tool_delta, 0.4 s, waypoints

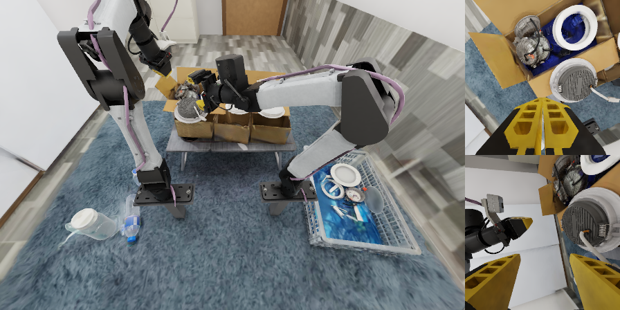R -127 302 517, -80 27 54, 23 96 -14, 72. L -256 293 619, 13 95 28, 87 3 -49, 0. Camera 799, 1 79 61, 100 -2 0

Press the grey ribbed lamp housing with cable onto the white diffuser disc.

R489531497480505461501 L500500500500500500500
